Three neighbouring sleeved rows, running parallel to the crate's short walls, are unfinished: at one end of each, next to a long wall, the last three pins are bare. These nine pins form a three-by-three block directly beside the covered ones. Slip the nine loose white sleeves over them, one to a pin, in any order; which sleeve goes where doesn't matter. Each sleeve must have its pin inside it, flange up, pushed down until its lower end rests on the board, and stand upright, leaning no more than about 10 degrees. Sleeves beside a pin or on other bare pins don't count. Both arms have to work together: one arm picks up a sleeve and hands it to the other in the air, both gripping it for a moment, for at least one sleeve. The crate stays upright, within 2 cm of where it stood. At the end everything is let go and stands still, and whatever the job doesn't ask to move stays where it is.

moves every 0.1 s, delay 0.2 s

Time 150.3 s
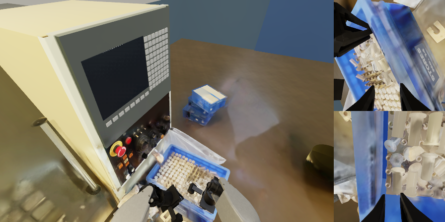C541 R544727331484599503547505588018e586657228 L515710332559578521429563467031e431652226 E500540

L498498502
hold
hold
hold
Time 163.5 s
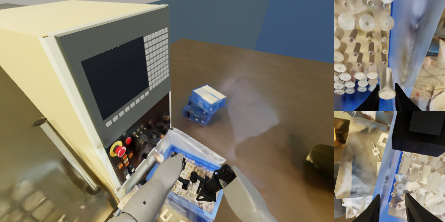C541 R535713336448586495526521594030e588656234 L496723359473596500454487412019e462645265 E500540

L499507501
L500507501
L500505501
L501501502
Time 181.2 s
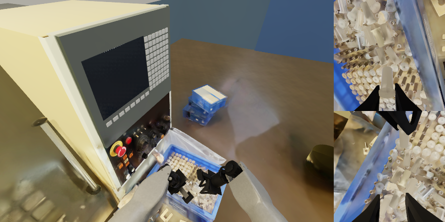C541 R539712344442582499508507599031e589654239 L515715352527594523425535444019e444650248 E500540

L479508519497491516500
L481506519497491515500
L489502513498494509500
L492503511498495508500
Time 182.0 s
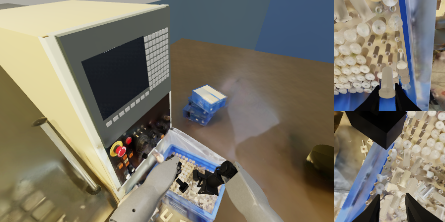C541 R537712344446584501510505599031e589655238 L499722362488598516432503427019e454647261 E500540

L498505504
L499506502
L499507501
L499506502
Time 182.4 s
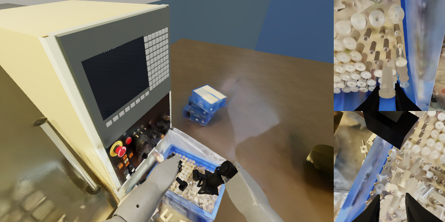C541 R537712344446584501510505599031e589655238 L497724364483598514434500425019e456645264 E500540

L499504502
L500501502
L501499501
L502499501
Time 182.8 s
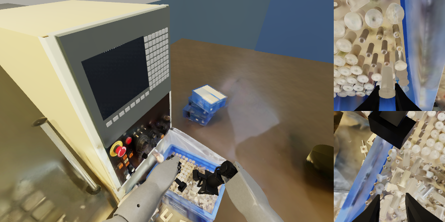C541 R537712344446584501510505599031e589655238 L496726364483598514434500425019e457645264 E500540

L502498501
L502498501
L502498501
L501499501
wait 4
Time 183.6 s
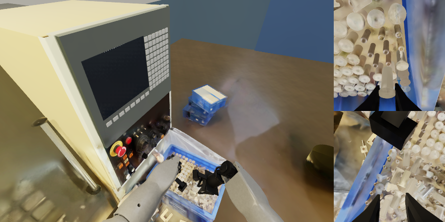C541 R537712344446584501510505599031e589655238 L497726364483598514434500425019e457645264 E500540

L499502500
L498505501
L498506501
L499506501
L500503501
hold
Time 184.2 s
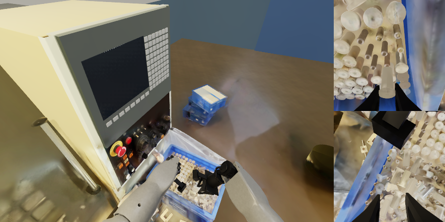C541 R537712344446584501510505599031e589655238 L496729365483598514434500425019e457645264 E500540

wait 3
L500500500
L500500499
L499503499
L499506500
L499507500
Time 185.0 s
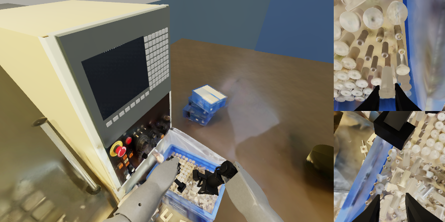C541 R537712344446584501510505599031e589655238 L496730365483598515434500425019e458645265 E500540

L499504500
hold
hold
hold
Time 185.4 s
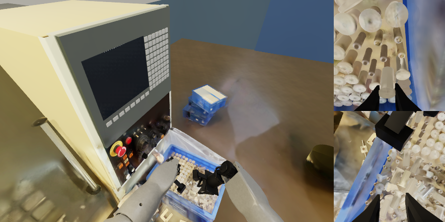C541 R537712344446584501510505599031e589655238 L496732365483598514434500425019e459645265 E500540

L500502501
L500505501
L500507500
L501507500
L501504500500500500514
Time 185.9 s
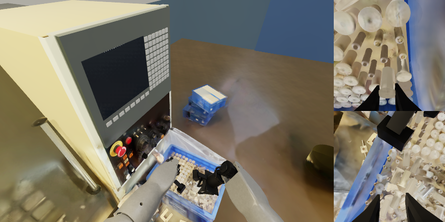C541 R537712344446584501510505599031e589655238 L496733365483598515434500425019e459645265 E500540

L501500501500500500506
hold
hold
hold
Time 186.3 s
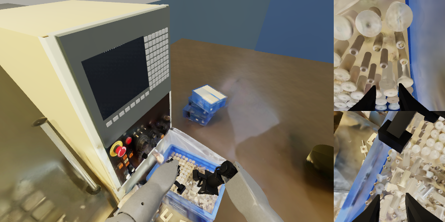C541 R537712344446584501510505599031e589655238 L496735365483598515434500425026e460645266 E500540

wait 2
L505487494
L511475488
L517471485502502493508
L517476481502504486508
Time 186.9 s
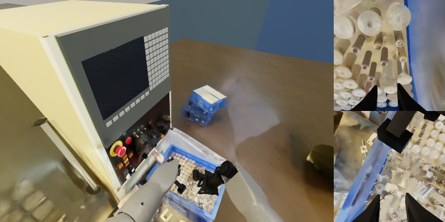C541 R537712344446584501510505599031e589655238 L497732364483597514434499425025e459645265 E500540

L508482474501505484505
L502485471501505485500
L503488467501505484500
L506488465501505483500
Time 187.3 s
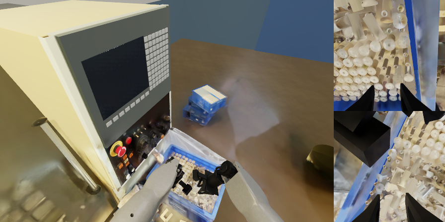C541 R537712344446584501510505599031e589655238 L506721358502598518430515430032e452649256 E500540

R490507505500502494495 L506489465501505484500
R480515509500504488495 L503490465501505484500
R471518511499504487491 L502491464501505484500
R468515513500504489494 L501492465501505486500
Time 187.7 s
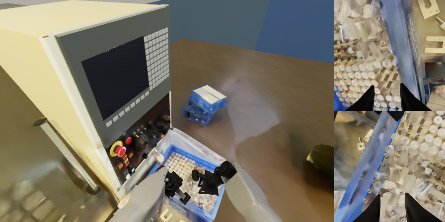C541 R538714345452588503513504599028e587655239 L510716346527594519431533436032e441651243 E500540

R482508511500503493500 L499497475500503492500
R487508508500503494500 L499497480500502493500
R492511507500504493500 L501495483501502491500
R490512506500503493500 L502493483501503491500
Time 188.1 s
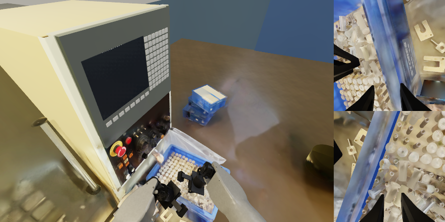C541 R527720348465594505519502598020e579654244 L511714334545588518435546440032e433652231 E500540

R486508504499501495500 L498498483500502494500e485496488
R491505504499501496500 L497499488500501497500
R496504504 L495500495
R498505503 L498499498
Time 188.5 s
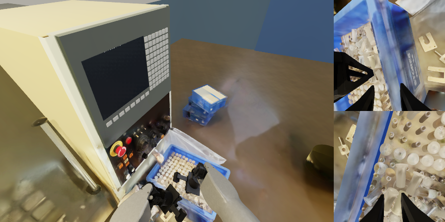C541 R524725349473596505521500598020e575654246 L512711330554582519438554442032e430651227 E500540

R498507502
R498508502 L501498499
R496506502 L501498500
R496504502
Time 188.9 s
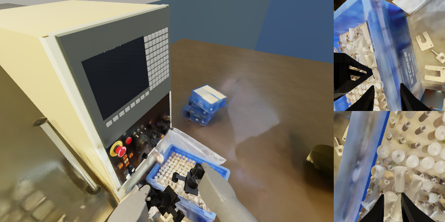C541 R524727350474596506522500597020e574653247 L511712330554582519438554443032e428651226 E500540

R498501502
R499499502
R499499502
hold
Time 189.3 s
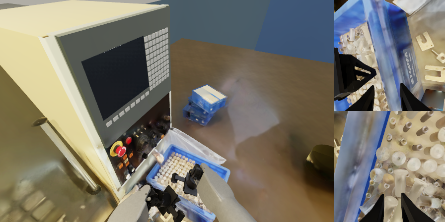C541 R523729350474597506522500598020e573653248 L511711330554582519438554443032e428651226 E500540

hold
hold
hold
hold
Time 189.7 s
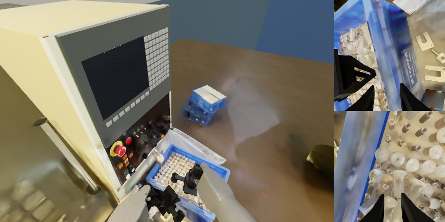C541 R523729351474597506522500598020e572653248 L511711330554582519438554443032e428651226 E500540

R500499504
R500498507
R500497507
R498500504
R497505501
R497508500
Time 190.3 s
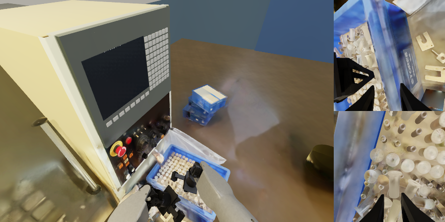C541 R523729353475597506522500598020e572652250 L511711330554582519438554443032e428651226 E500540

R497506500
R498502501
hold
hold
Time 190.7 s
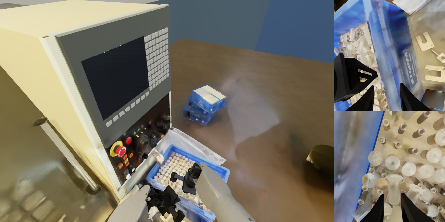C541 R522731353475597506522500598020e570652251 L511711330554582519438554443032e428651226 E500540

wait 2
R500502500
R500505500
R500507500
R500507500500500501500
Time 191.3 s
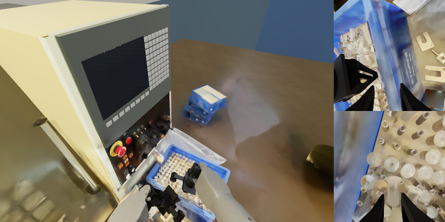C541 R522732353475597506522500598020e570652251 L511711330554582519438554443032e428651226 E500540

R499506500
R500506500
R500503500
hold
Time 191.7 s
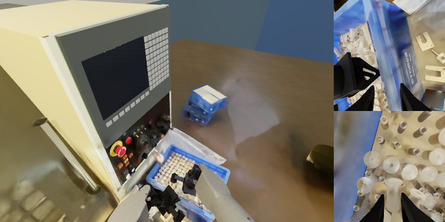C541 R522735353474596506522500598020e569652251 L511711330554582519438554443032e428651226 E500540

hold
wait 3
R500499500500500500495
R500499500500500500495
R500499500500500500490
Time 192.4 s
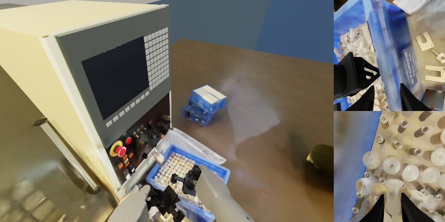C541 R522736353474596506522500598020e569652252 L511711330554582519438554443032e428651226 E500540

R499499500500500500492
R500499500500500500492
R500499500500500500495
R500499500500500500495
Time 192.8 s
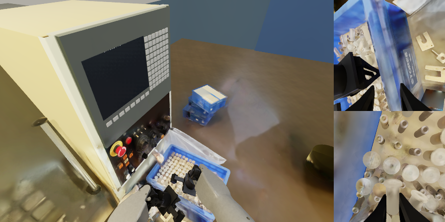C541 R522736353474596506522500598015e569652252 L511711330554582519438554443032e428651226 E500540

R500487500500500500505
R500474500
R500471500501497507500
R504477499502495514500
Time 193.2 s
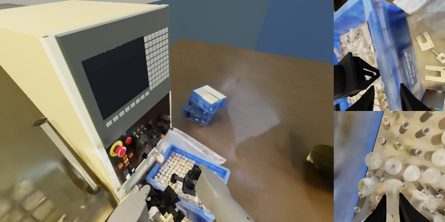C541 R521732353473596505522502597015e570652251 L511711330554582519438554443032e428651226 E500540

R510483496501495518500
R514489488499495517500
R513491486499494517500
R512490487500494517500
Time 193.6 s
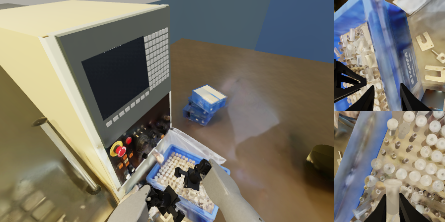C541 R522723354454589505516503599015e574653249 L511711330554582519438554443032e428651226 E500540

R514491488501494517500
R515493487500494517500
R514497487500495514500 L510496510
R512500489499497511500 L519493522
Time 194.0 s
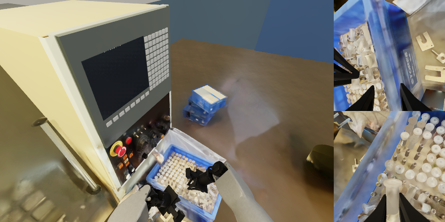C541 R526718350432574500506505600015e579654246 L511711330554582519438554443032e429651227 E500540

R510501488499497510500 L526489528
R507501491499498507500 L520487525
R506501493499498505500 L515495517
R506501493499498505500 L513501512
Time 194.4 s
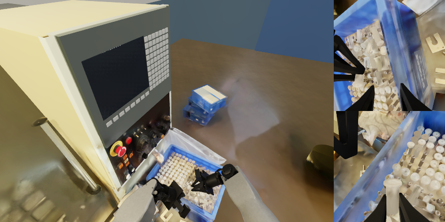C541 R530716347421561496500505600015e582654245 L519709336555582518438554443032e434652232 E500540

R506501494500498505500e509498501 L512506509
R506501495500498504500e509498501 L512503509
R507502496499498502500 L511500508
R505501496499499502500 L507498509
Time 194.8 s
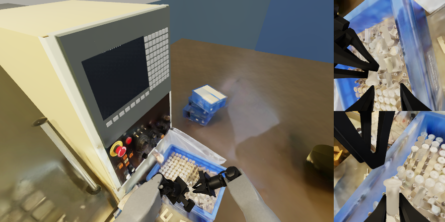C541 R531716345417555494497506600015e583654245 L523710340555582518438554443032e439652237 E500540

R503499498500500503500 L505499507
R503499498500499503500 L505501506
R503501497 L507500505
R503500497499499502500 L506500505
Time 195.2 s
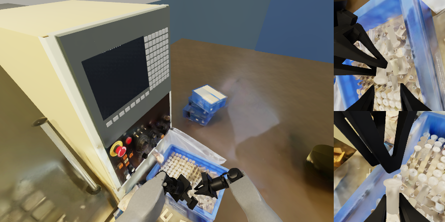C541 R533717344415552493495506600015e584653245 L526710342555582518438554443032e442653239 E500540

R502498499e507498501 L503499505
Re507498500 L500499503
R503501500 L499499502
R503501500 L499499501
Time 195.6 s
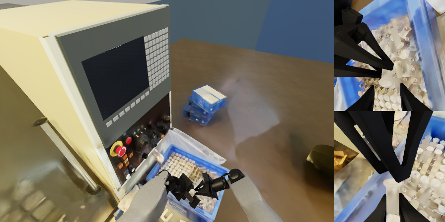C541 R533716343413549491494506600015e585653246 L528711343555582518438554443032e444653240 E500540

R502500500
hold
hold
hold
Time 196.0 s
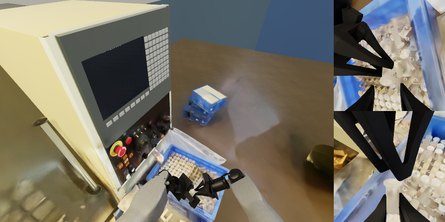C541 R533717343413549491494506600015e586653246 L528711344555582518438554443032e444653241 E500540

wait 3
L502502500500500501500
L504504500501500502500
L507505500501500503500
L508504499501500503500
L507503500
L505502500
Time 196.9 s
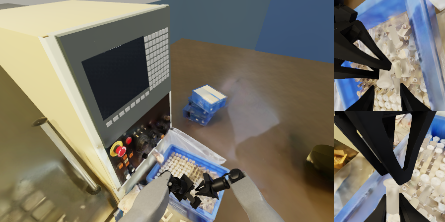C541 R534717343413549491494506600015e586653246 L529713344552583519436552443032e445653241 E500540

L504504500
L502502500499500500495
L502500500499500500495
L502498501500500500490
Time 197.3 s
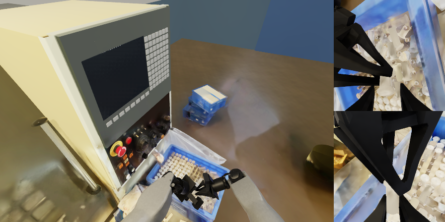C541 R534717343413549491494506600015e586653246 L531714344551584520436552443031e447653242 E500540

L501498500500500500490
L501499499500500499490
L501499499500500499491
L500500499500500500495
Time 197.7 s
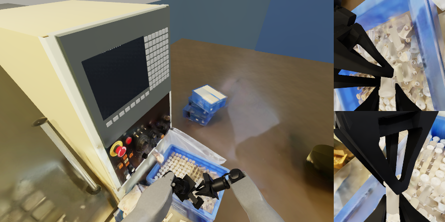C541 R534717343413549491494506600015e586653246 L531714344550584520436552443019e447653242 E500540

L500499500500500500495
L500499500500500500495
L500499500500500500505
hold
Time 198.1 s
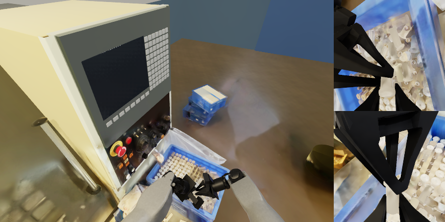C541 R534717343413549491494506600015e586653246 L531714344550584520436552443019e447653242 E500540

hold
R500499500500500500517
R500500500500500500517
R500500500500500500512
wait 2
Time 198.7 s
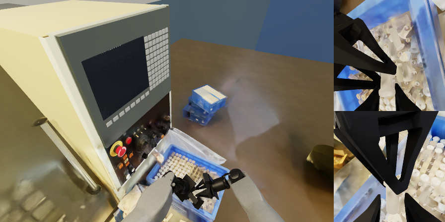C541 R534717343413549491494506600029e586653246 L531714344550584520436552443019e447653242 E500540

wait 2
R512492501 L496494500
R524485502 L492488500
R530484505498507498500 L481492509500497507500
R529485509496514496500 L470499520499494515500
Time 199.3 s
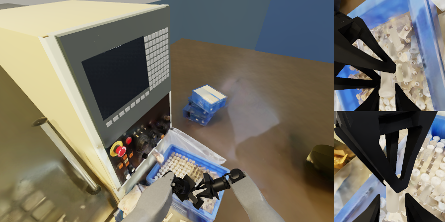C541 R535716343413549491493507600030e587653246 L532714344551584519436552443019e447653242 E500540

R523490506494516496500e516502480 L468506527499493518500
R521495502492516496500e513502481 L472504532500494517500
R513497500495509498500 L485501521501496510500
R514494505497509498500 L487502518500496511500
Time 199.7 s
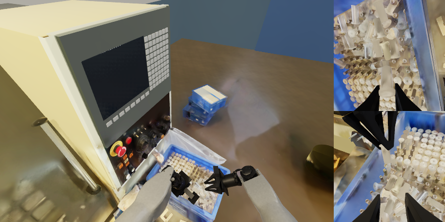C541 R547710348415553504513513598030e593653242 L520715350532593520431538438019e447651246 E500540

R518493508495513497500 L481508519499495514500
R512492507497510498500 L485507515499496511500
R513495504496509498500 L485502521500496510500
R514496505494512497500 L480504522500495513500
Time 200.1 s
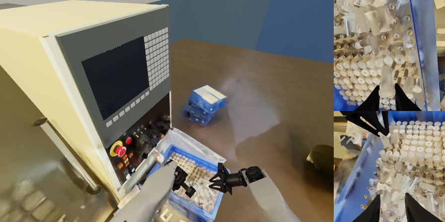C541 R553708351419557514529519594030e594654238 L513718357514597521430524433019e450649254 E500540

R512494505496510498500 L483505519500496511500
R510494505498508498500 L490504515500497508500
R509496505497508498500 L489505513499496509500
R507496504497507498500 L488507510499496509500
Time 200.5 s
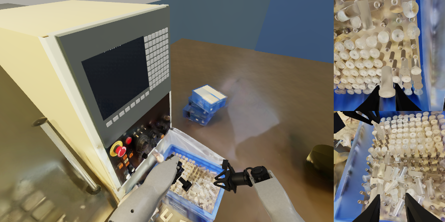C541 R559707353423561522543523587030e595654235 L506720364499598521431515429019e453647260 E500540

R507496503498506499500 L491504510500497507500
R505496502498504499500 L493502508500498505500
R501497500 L496503505
R499497500 L498505503
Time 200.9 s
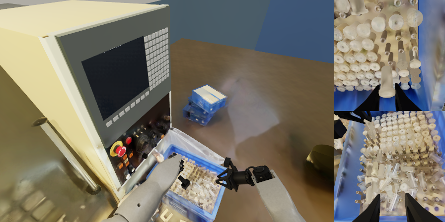C541 R562707355427563526551525582030e594655234 L502723367488597520433506426019e457645264 E500540

R499497500 L497507502
R499497500 L497507502
R499498500 L498505502
L498503502
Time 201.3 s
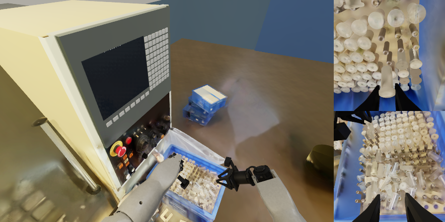C541 R563706355428564526552526581030e594655234 L500725368486597519434505425019e458644266 E500540

L500501502
hold
L501499502
L500498502
